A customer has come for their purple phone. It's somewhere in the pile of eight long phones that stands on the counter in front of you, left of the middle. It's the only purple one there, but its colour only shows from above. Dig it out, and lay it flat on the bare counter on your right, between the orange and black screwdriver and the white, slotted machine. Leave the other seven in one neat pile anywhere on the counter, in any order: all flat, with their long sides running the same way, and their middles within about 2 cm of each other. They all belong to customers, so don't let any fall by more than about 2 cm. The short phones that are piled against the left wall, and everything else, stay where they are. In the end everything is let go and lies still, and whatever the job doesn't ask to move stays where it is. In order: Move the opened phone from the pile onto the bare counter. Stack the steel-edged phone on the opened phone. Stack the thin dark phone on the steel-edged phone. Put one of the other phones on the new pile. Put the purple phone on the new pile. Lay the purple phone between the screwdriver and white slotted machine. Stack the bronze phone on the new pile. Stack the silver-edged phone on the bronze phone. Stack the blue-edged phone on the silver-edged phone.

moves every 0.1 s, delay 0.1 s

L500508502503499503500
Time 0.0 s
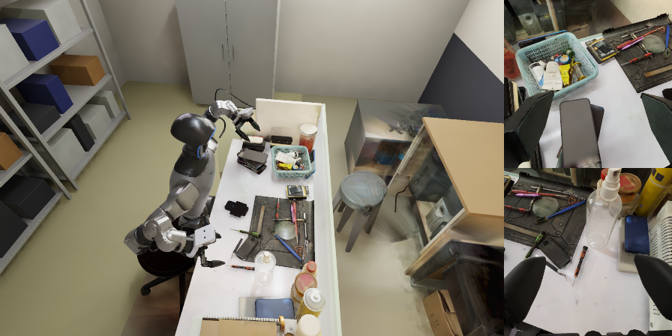C547 R480696347579559516517503402082e412687352 L507694482570555455447498415082e447693503

L499517504506497505500
L498532508509495511500
L498542512511493515500e490494499
L497551514512492520500e494491500
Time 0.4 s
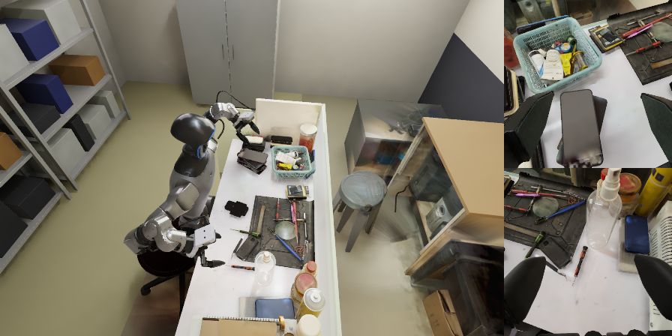C547 R480696347579559516517503402082e412687352 L506701484567564462451499413082e446693503

L497554512511492521500
L497551510509493520500
L496549510508493520500
L496538509506494516500e509492502
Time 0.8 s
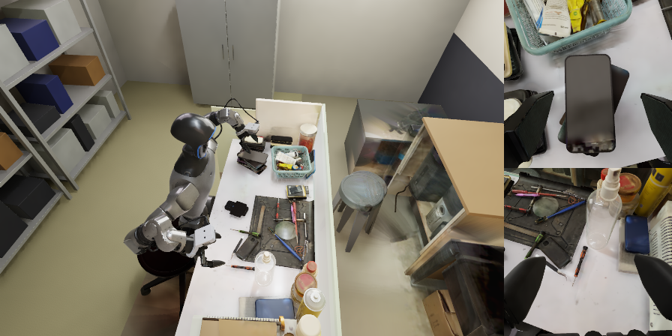C547 R480696347579559516517503402082e412687352 L506719489552583478460501408082e447691503

L496528506505495512500e506489502
L498514502502498506500
L501504498
hold
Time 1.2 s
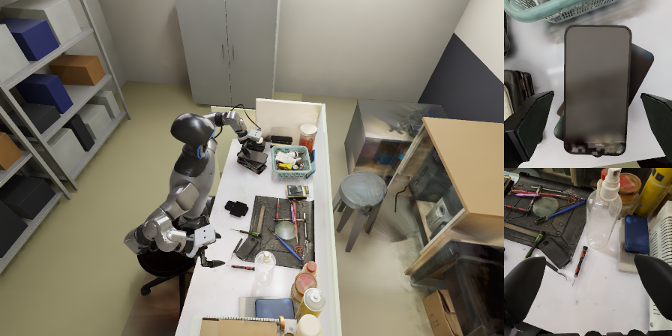C547 R480696347579559516517503402082e412687352 L505728491541590486465501406082e449689504

hold
hold
hold
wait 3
L501506501499500497500
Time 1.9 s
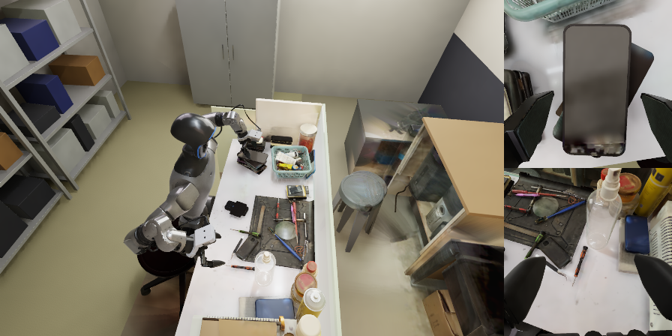C547 R480696347579559516517503402082e412687352 L504728491541590485465500406082e449689504

L500514501498500494500
L500517501499500496500
L500514501
L500508500501501500487e498497500
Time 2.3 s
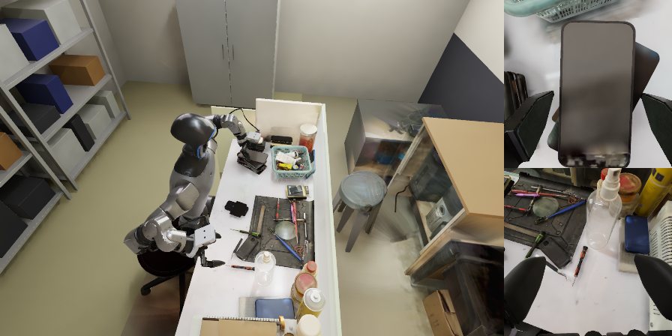C547 R480696347579559516517503402082e412687352 L505732491545588483466500406082e446691503

L500504501501500500487
L499502501500500500481
L500501499499500500487
L499498500499500500489
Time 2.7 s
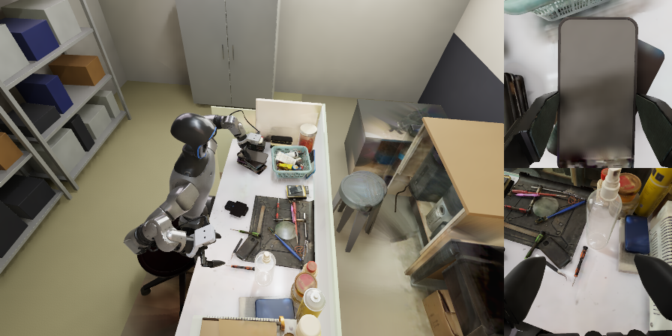C547 R480696347579559516517503402082e412687352 L505733491545588484465501406069e445690503

L499496500500500500489
L499490500500500500489
L501486500
L500489500
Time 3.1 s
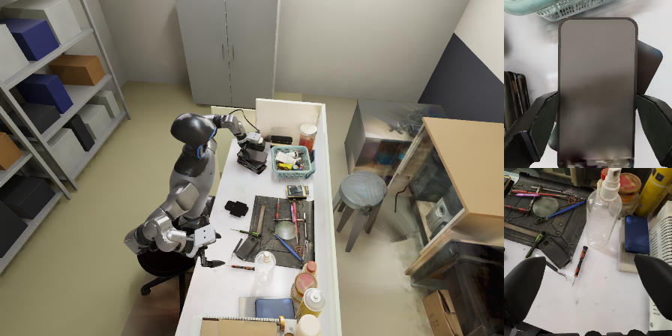C547 R480696347579559516517503402082e412687352 L505732491545588484465501406069e445690503

L500494500
L500498500
hold
hold
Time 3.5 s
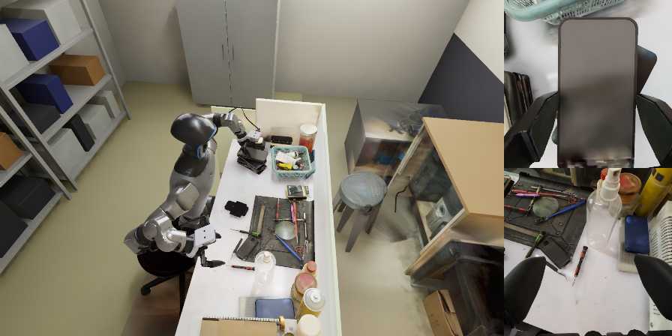C547 R480696347579559516517503402082e412687352 L505730491545588484465501406069e446689503

hold
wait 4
L499495495500505500490
L497491491500509500490
L494492479500521500490
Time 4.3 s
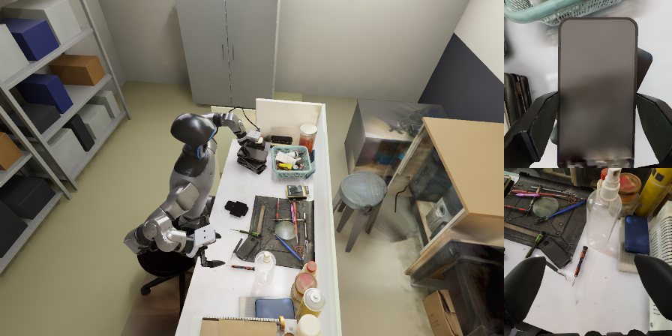C547 R480696347579559516517503402082e412687352 L504729490544588481462499407069e446688503

L492495470501530499490
L489498460501539498490
L488498456501543497490
L486500454501546498490
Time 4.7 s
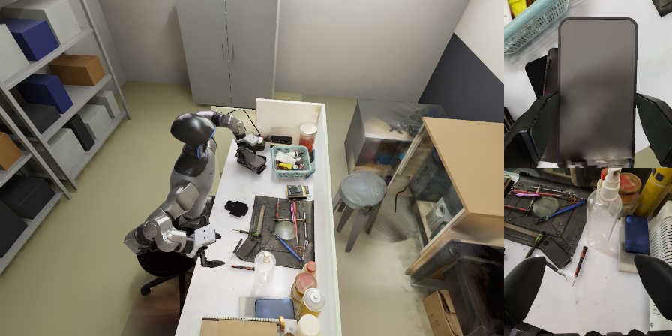C547 R480696347579559516517503402082e412687352 L501727478534588466431499428069e446684504

L485501453501546499490
L484502455500544500490
L484503457500542500490
L487512467500533500490
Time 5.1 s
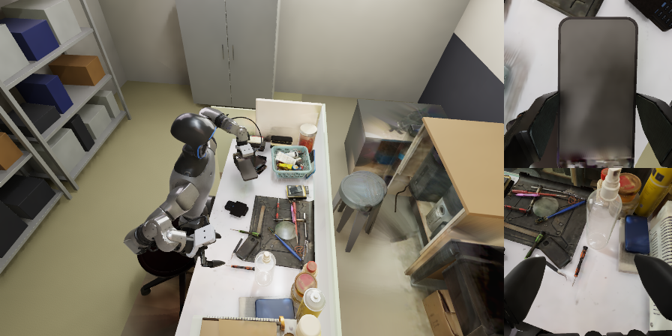C547 R480696347579559516517503402082e412687352 L495727461512588454403500476069e454680504

L489522476499525500490
L494536488499513500490
L497545496499505500490
L498541501
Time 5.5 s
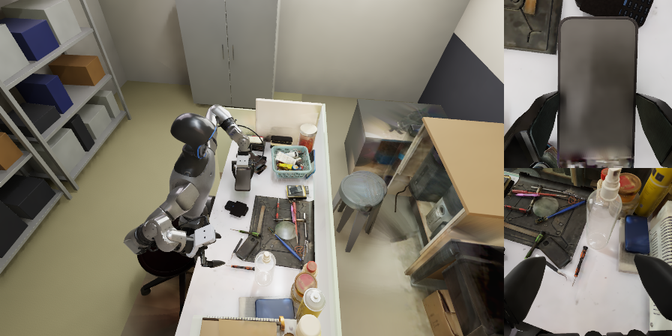C547 R480696347579559516517503402082e412687352 L492735453498588452400500505069e465676502

L499532502
L499520501
L499513501
L499506501
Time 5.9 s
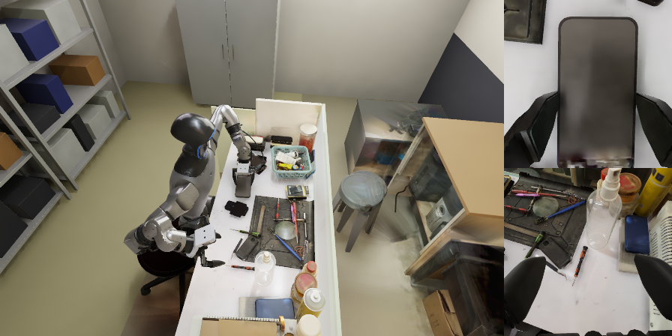C547 R480696347579559516517503402082e412687352 L492745453498588452400501506069e473674499

L498504501
L498502501500499501514
L498501501500499501514
L498501502500499501510
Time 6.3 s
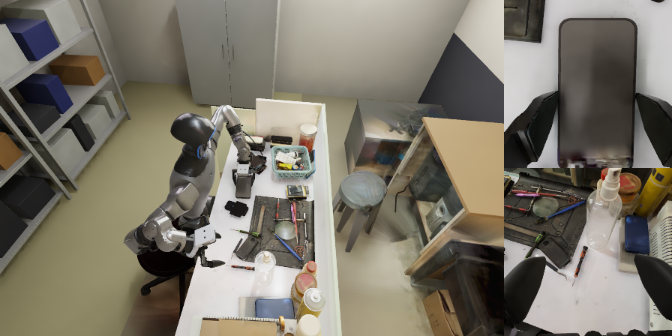C547 R480696347579559516517503402082e412687352 L492746453498588452400501506076e474674499

L498501502
L498501501
hold
hold
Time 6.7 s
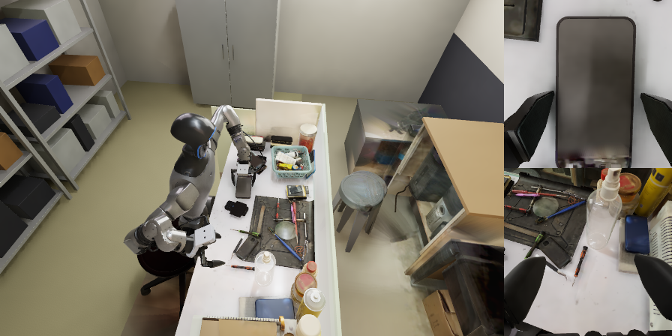C547 R480696347579559516517503402082e412687352 L492747453498588452400501506081e474674499

hold
L499488500
L499477500
L502464503500497500500
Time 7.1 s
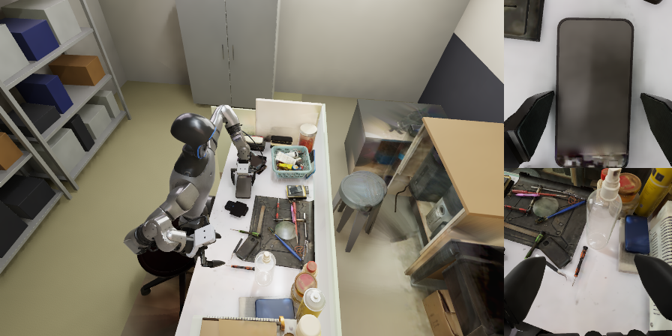C547 R480696347579559516517503402082e412687352 L492744453498587451400500504081e471675500

L502459508502495500500
L507467520503483500500
L509479530503473500500
L513489541503463501500
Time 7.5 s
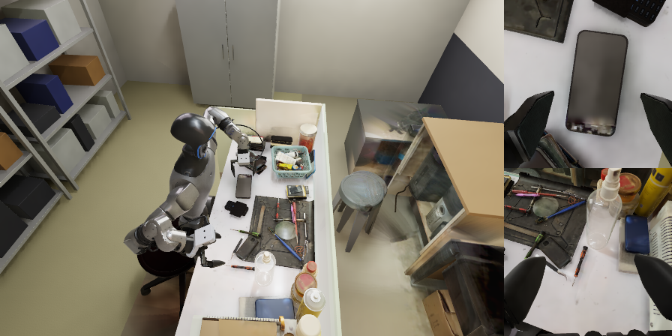C547 R480696347579559516517503402082e412687352 L493732457506587452401500489081e458679504

L515494547503457501500
L517496551503453501500
L517497553504452502500
L516497551503454502500
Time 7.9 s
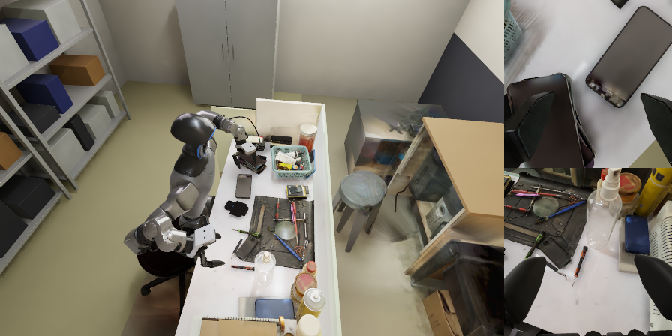C547 R480696347579559516517503402082e412687352 L499730473528588462420500441081e448684504

L514497549502456502500
L509498539502465502500
L505499530501474503500e503497501
L502499518501486502500e501493501
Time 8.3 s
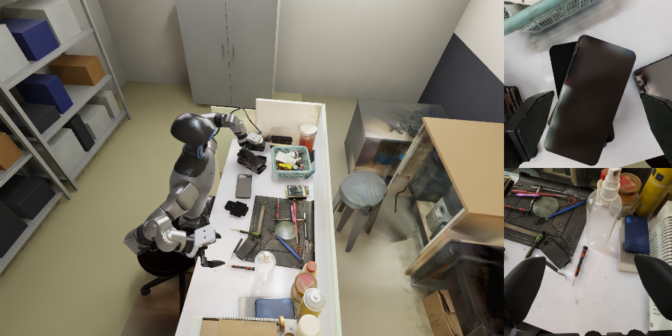C547 R480696347579559516517503402082e412687352 L504730488540589481456500410081e448688504

L502498509501493500500
L504496503
L502497502
L502497503
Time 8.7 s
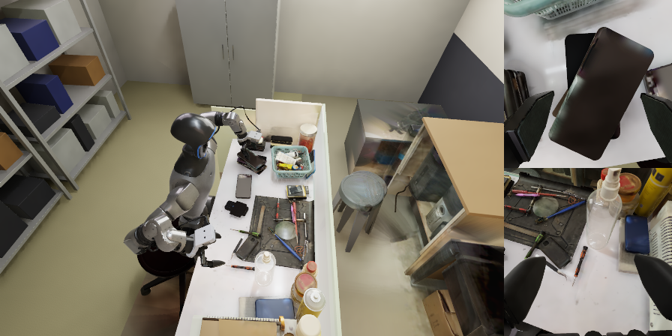C547 R480696347579559516517503402082e412687352 L504730490540590484465499406081e448687504

L502497503
L502498502
L501499502
hold
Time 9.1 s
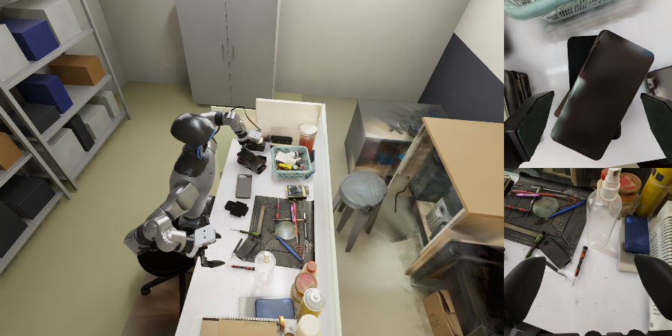C547 R480696347579559516517503402082e412687352 L504729491541590485465500406081e448687504

hold
L499502499499510499500
L497505498499519499500
L496507500500528497500
L495508498499533496500
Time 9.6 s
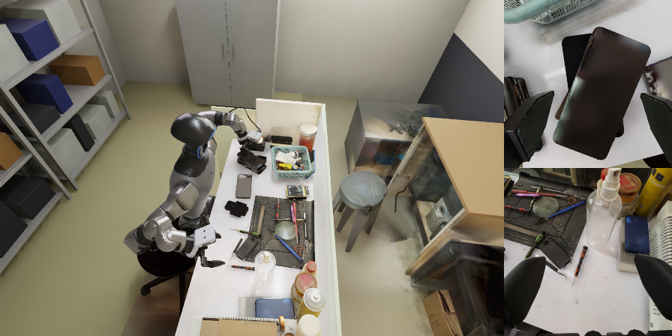C547 R480696347579559516517503402082e412687352 L503730490539589478453499412081e446685504

L497511499499526496500
L498515499500518497500
L497515500500508499500
L498512500500504500500
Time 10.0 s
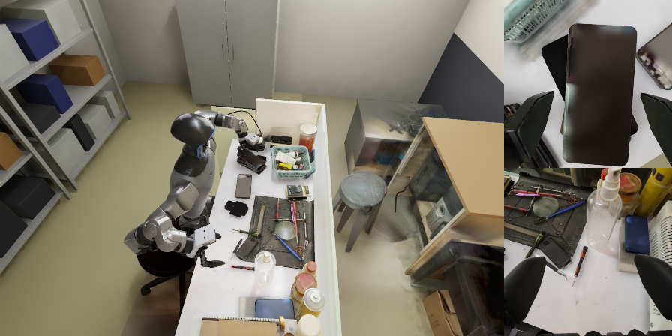C547 R480696347579559516517503402082e412687352 L503734490535588467430501428081e445683503

L498507500500501500487
L498504500500500501487
L499502500500500500481
L499501500500500500487
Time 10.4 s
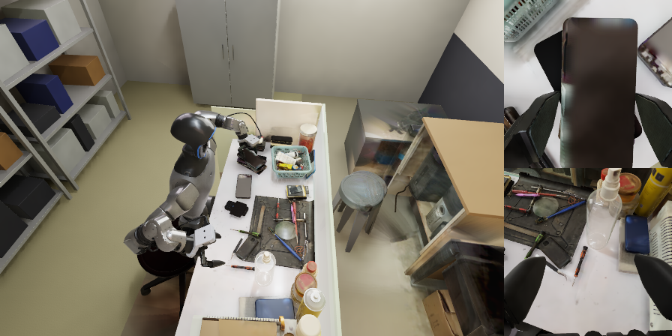C547 R480696347579559516517503402082e412687352 L502736490534588466429500430069e445684504

L499499500500500500490
L499496500500500500490
L500490500500500500490
L500486500
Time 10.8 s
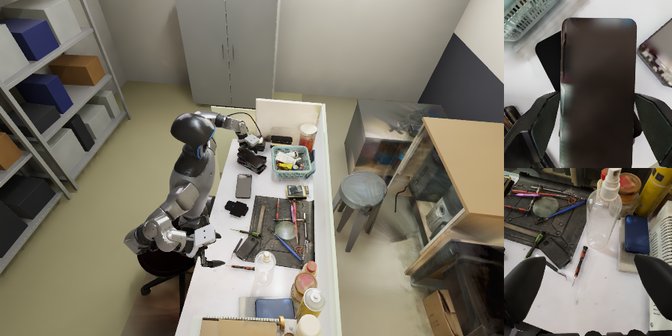C547 R480696347579559516517503402082e412687352 L502735490534588466429500429068e445683503

L500489499
L500494499
L500497498
L500498498
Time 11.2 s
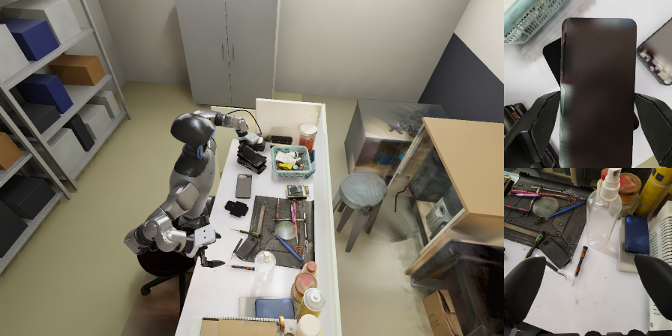C547 R480696347579559516517503402082e412687352 L502732490534588467429501430068e445683503

L500499498
hold
hold
hold
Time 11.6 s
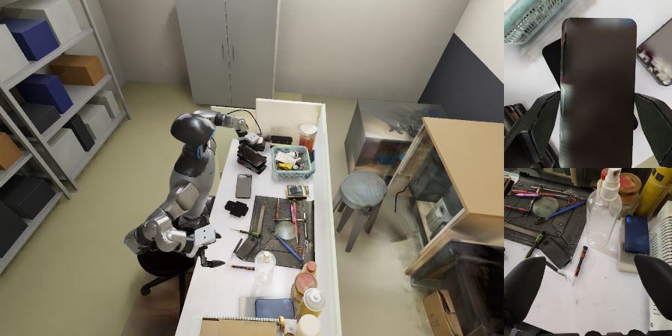C547 R480696347579559516517503402082e412687352 L502732490534588467429501429068e445683503

hold
hold
L498495495500503500490
L497490490500506500490
L493492475500516500490
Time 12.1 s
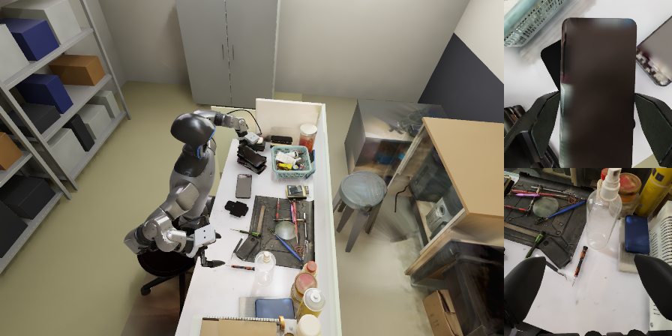C547 R480696347579559516517503402082e412687352 L502731489534588466428501431068e445682503

L491496462500525500490
L488499450500533500490
L486500446501536499490
L483502445501537500490
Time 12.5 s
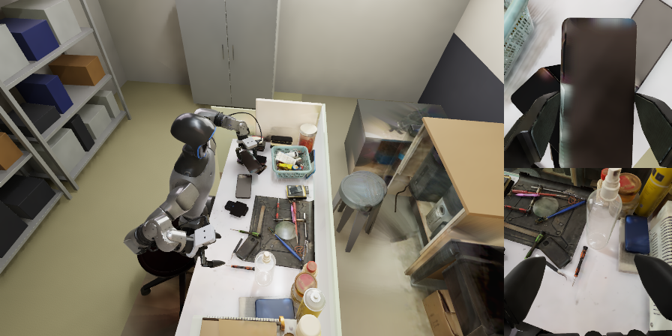C547 R480696347579559516517503402082e412687352 L499729475522587456410500456068e448680504

L483502445501537500490
L486504455501530500490
L488507465500522500490
L492520480499511501490
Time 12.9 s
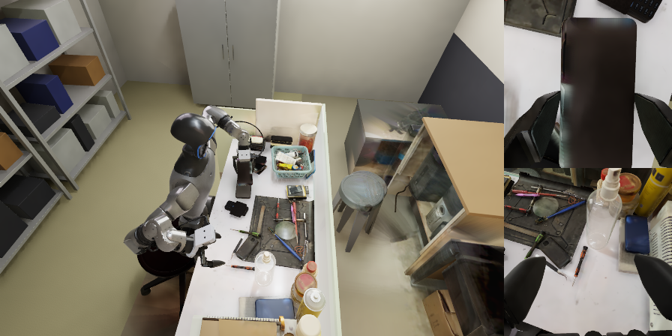C547 R480696347579559516517503402082e412687352 L493730457502588453400501497068e459677504

L496533490499505501490
L498535498
L501532502
L501521502
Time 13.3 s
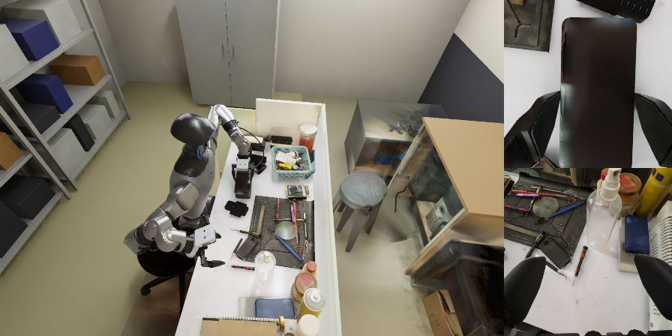C547 R480696347579559516517503402082e412687352 L492739453497588452400499505068e467675501

L500514501
L500508502
L500505502
L500503502500500499515
